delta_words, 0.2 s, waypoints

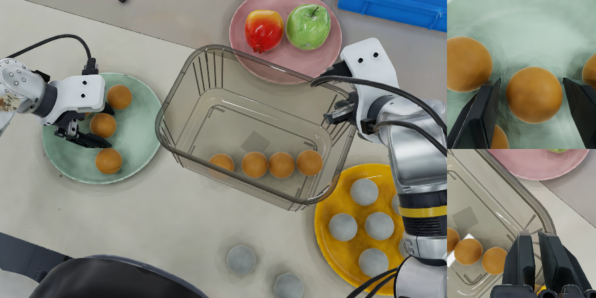R 165 577 290, -23 81 54, 92 1 38, 7. L -183 673 302, 61 79 -1, 0 -1 -100, 51. Camera 695, 0 93 37, 100 0 0

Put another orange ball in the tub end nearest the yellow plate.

R left 1 tipaway 0 close 7 L right 1 tipaway 0 open 1
